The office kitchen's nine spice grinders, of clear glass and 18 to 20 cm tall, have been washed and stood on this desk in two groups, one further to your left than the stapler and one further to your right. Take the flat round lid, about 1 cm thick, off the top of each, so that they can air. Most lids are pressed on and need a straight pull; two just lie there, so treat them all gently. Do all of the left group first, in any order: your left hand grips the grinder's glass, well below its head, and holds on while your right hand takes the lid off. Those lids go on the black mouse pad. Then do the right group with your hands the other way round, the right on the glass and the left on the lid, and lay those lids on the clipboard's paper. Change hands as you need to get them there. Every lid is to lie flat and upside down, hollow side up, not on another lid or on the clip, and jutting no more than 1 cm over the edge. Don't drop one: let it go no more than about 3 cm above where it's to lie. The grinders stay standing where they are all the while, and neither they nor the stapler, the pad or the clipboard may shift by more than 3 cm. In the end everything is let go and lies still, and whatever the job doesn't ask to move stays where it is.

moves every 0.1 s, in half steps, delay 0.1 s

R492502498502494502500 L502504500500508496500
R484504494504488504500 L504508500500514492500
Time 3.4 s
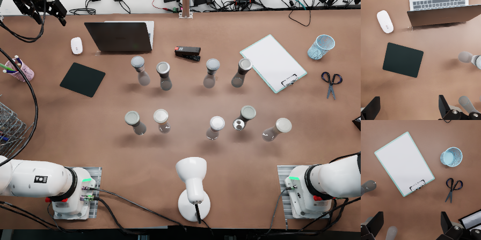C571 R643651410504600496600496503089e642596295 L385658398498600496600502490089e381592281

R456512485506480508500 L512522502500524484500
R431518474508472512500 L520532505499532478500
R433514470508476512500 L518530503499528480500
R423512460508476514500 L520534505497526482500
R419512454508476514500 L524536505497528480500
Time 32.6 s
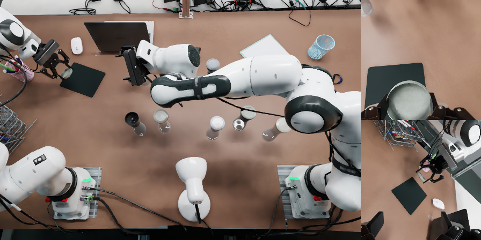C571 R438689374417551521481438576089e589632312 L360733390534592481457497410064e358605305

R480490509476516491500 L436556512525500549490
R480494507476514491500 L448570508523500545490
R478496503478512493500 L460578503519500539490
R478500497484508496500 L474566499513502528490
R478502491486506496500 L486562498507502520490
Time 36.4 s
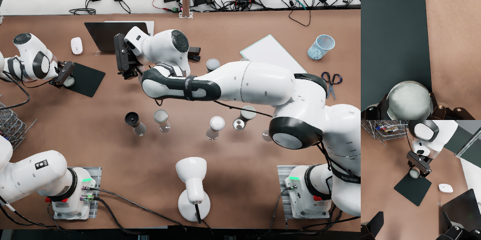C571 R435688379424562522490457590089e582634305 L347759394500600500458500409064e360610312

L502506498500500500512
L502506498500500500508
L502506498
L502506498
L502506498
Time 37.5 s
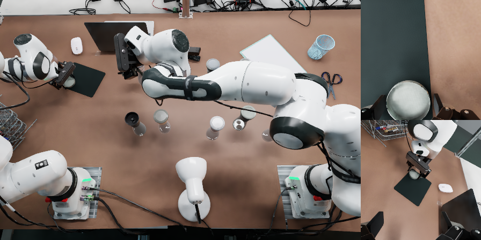C571 R435688378424562522490457590089e582634305 L348759393500600500458500409076e361609311

R506504504494502500500 L506430502498500496500
R510506506492504500500 L512402502496498492500
R510504508492504500500 L514408500496498490500
R516506512490504500500 L534406501494500484500
R522510515488504500500 L552412500493500476500
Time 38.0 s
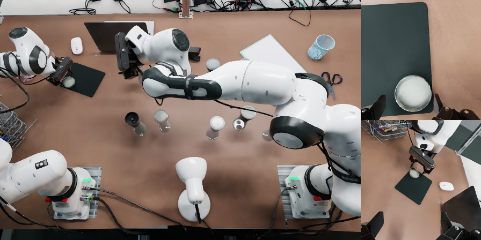C571 R436689379425563521491459591089e582634305 L349751395501600499459500409076e362607308

R518508513490504500500 L548434499493500478500
R522510513488504500500 L562444504493500474513
R524512511486504502500 L576452506491500470513
R526512511484506502500 L588454509491500468513
R528512513482506501500 L596456513491500466500
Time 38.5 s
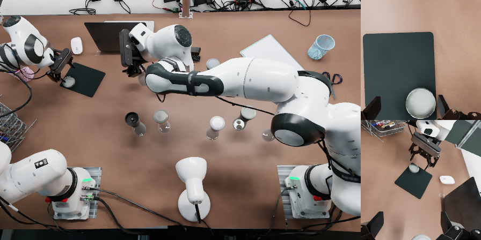C571 R441692383427566521494465593089e584633307 L360741395513599493462499407089e364604305

R526512513480506501500 L602460515491500464500
R526512511480506503500 L604464517491500462500
R524512511482506503500 L605470519491500460500
R524512511482506503500 L605474521491500460500
R524512509482504503500 L607476525491500458500
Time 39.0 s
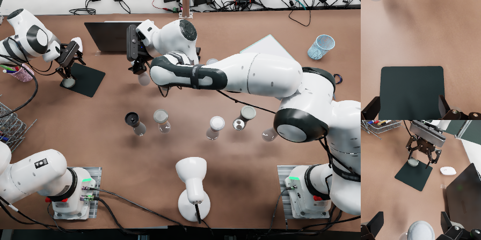C571 R446695387429568518498472596089e586632309 L376737396528595488465498406089e365604305

R524510509482504503500 L607476525493500458500
R524510509482506505500 L609476527493500456500
R524510511482506505500 L609474527493498456500
R524510509482506505500 L609470527491498456500
R526510509482506503500 L609468529491498454500
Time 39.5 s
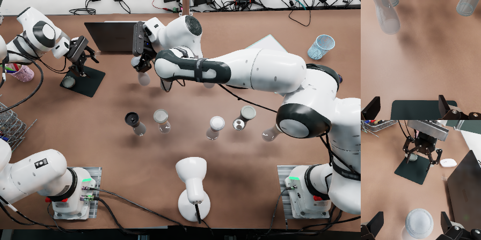C571 R451698390430570516502480598089e588632311 L395735397545588483467498406089e364607310

R526510509480506503500 L611466529493498454500
R524510509480506505500 L611466531493498454500
R522510509482506505500 L611466529493498454500
R522510509482506505500 L609466529493498452500
R512504502486504506500 L581468528495498462500
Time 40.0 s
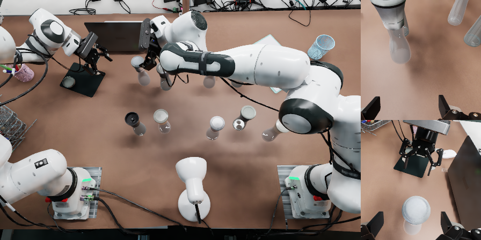C571 R457702394432572512507490599089e590631314 L415734398562575478470497405089e362613316

R506502500488504506500 L573472526497498464500
R500502500488504506500 L569472524499498466500
R498504498488502506500 L569472522499498466500
R498504500488502508500 L565472520501498468500
R498502504490502508500 L555470522501498472500
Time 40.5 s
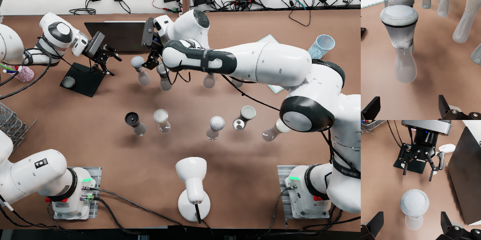C571 R459704395433573510509495599089e591631314 L425734399570567476471496404089e361617320

R494502504492502508500 L547472521503500474500
R490504502494502508500 L541472521505500476500
R486504500494502508500 L539474521505500476500
R484504500494500508500 L537474519505500478500
R482504501494500508500 L537476521505498478500
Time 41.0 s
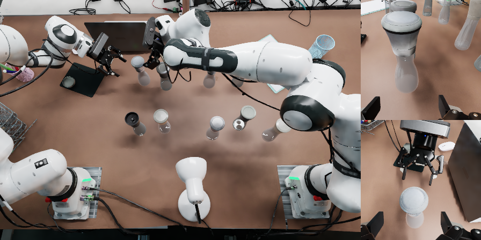C571 R460704395433573510511497599089e592631315 L430736398574563474471495404089e360620322

R482506503494500508500 L537476521505498478500
R482506503494502508500 L533474523507498480500
R482504505494502508500 L529472525507498482500
R482504505496500508500 L525470527509498482500
R482502505496500508500 L523470527508498484500
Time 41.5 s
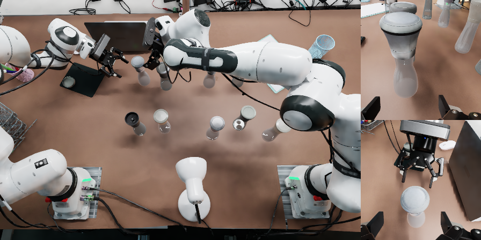C571 R460705395433574509511498599089e591632315 L433737397575560474471494404089e360621323

R482502507496500508500 L521470527508498484500
R482500507498500508500 L521470527508498484500
R484500508500498506500 L515476522506500486500
R488498508 L510484514504500490500
R494498506 L504492506500500494500
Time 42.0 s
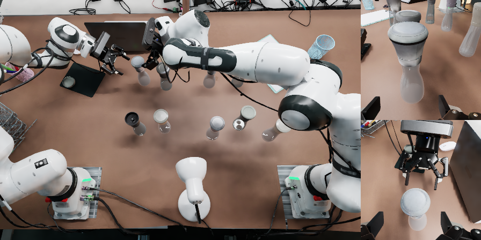C571 R459706395431572508512501599089e591633316 L435734401578558476472499404089e360622323

R498498502 L498494500
R500498500 L496496496
R500498496 L496496496
R502498496 L498496496
R502500496
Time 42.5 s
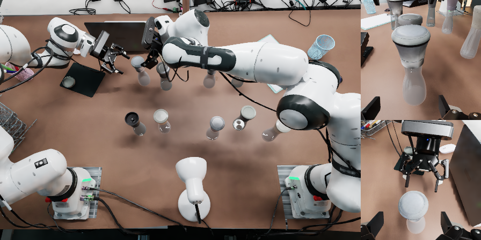C571 R458705396430571508511500599089e591635316 L435733401580555476472500404089e359623324

R502500498
R504500498
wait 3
R498504498 L516514492
R494508500 L532526487
R484516502 L557542480
R474524503 L575556478
R474522505 L563548484
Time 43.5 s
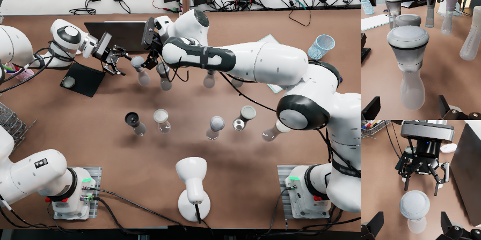C571 R457706395430572507510500599089e590635316 L439735399580555475471499404089e360623325

R464530507 L560548486
R458534509 L554544488
R456534509 L544538491
R458534513 L538534493
R464528513 L526526497
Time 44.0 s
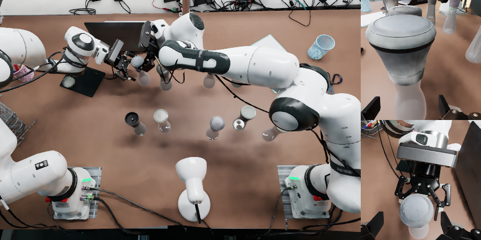C571 R453710395430571505509501600089e587641317 L450742396580555475471498404089e363626328

R472524513502506498500 L518520501
R478518513502506496500 L510514502
R484514512502506496500 L506510502
R488510510504506496500 L506510504
R490508510504504496500 L506510502
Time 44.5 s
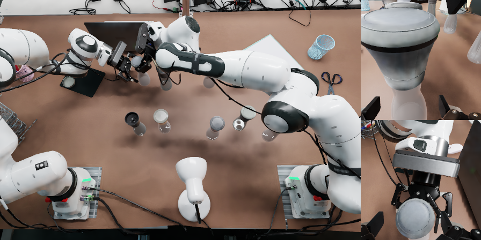C571 R449713395429570505509502600089e584647318 L452744395580555475471498404089e364628329

R492508508504504494500 L506508500504500502460
R494508508504504494500 L504508498502500500460
R494510508504506494500 L502504500502500500460
R494510504502506496500 L498502500500500500460
R494508504 L496502502500500500460
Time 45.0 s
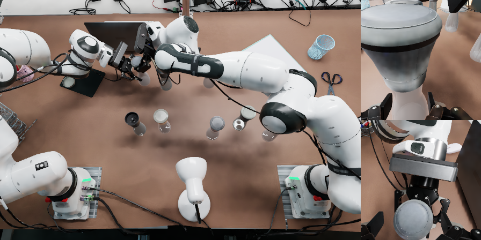C571 R448714396430571506510501600089e584649317 L454745395580556476471500404054e364628329

R498502504 L496500500500500500460
R500498506 L496500500500500500460
R502498506 L498500500500500500460
R502498502 L496500500
L498500500
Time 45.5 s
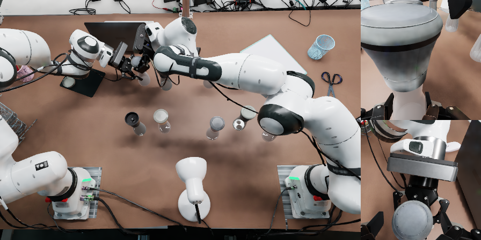C571 R448714396431572508511500599089e583650317 L454745395580556476471500404049e364628329

L498500500
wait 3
R502500498500498500460
R502502498500498500460
R502502498500498500460
R502502498500498500460
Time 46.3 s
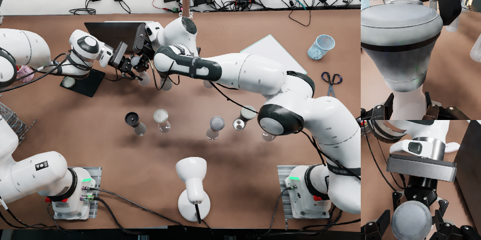C571 R448714397431571508512500599068e583650317 L453745395580555476472500404049e364628329

R502502498500498500460
R502502498500498500460
R502502498500498500460
hold
hold
hold
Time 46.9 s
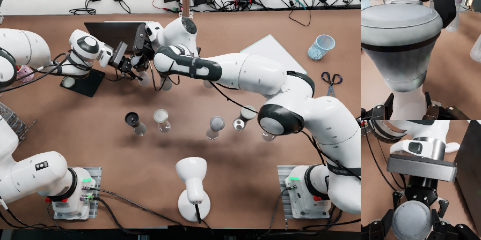C571 R448714396430571508511500599064e583650317 L453745395580555476472500404049e364628329

hold
R502500498 L498504500
R502498498 L498506500
R502496498 L498506500
R502494498 L498506500
R502490498 L498506500
R502486498 L498506500
R502482498 L498506500
R502476498 L498506500
R502470498 L498506500
R502464498 L498506500
R502462498 L498506500
R502456500 L498506500
R502450500 L498506500
R502448500 L498506500
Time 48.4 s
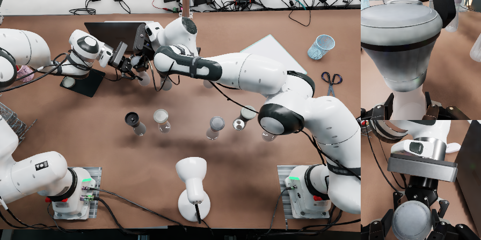C571 R448714396430571508510499599064e583650317 L453745395580555476471500404049e364628329

R502444500 L498506500
R502438500 L498506502
R502438502 L498506502
R502438502 L498506502
R502438502 L498508504
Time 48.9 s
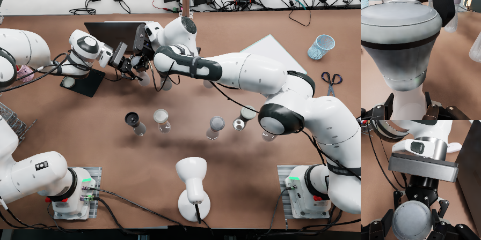C571 R448714396431572507510499600064e583650317 L453744395580555476471500404049e364628329

R502440502 L500508504
R502440502 L500506504
R502440502 L500506504
R502448502 L500506504
R506484498 L500506504
R506520498 L500506504
